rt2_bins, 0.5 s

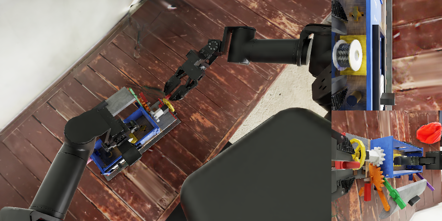R 359 -183 134, 13 85 -51, 99 -15 0, 14. L 385 64 99, -1 0 -100, 16 99 0, 72. Camera 180 48 953, 18 -20 -96, -75 -66 0

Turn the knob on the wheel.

0 132 127 122 128 128 127 255 125 130 166 127 125 128 154
